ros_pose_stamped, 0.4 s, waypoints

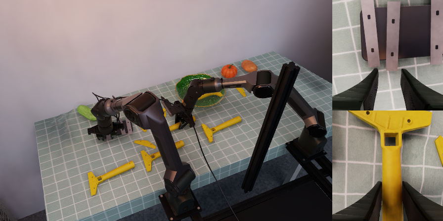R 326 132 26, 10 23 -97, 99 6 12, 25. L 385 445 34, 22 -2 -98, -21 -98 -3, 30. Camera -459 557 1016, 64 -29 -71, -42 -91 0
right_pose: {position: {x: 0.3264, y: 0.1321, z: 0.0259}, orientation: {x: -0.676, y: -0.725, z: -0.122, w: 0.042}}
right_gripper: {position: 0.0254}
left_pose: {position: {x: 0.3847, y: 0.4454, z: 0.0341}, orientation: {x: -0.988, y: 0.105, z: -0.110, w: 0.004}}
left_gripper: {position: 0.0296}

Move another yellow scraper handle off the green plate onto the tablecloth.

right_pose: {position: {x: 0.3247, y: 0.1285, z: 0.0179}, orientation: {x: -0.680, y: -0.722, z: -0.115, w: 0.047}}
right_gripper: {position: 0.0201}
left_pose: {position: {x: 0.3830, y: 0.4418, z: 0.0161}, orientation: {x: -0.990, y: 0.101, z: -0.098, w: -0.007}}
left_gripper: {position: 0.0299}
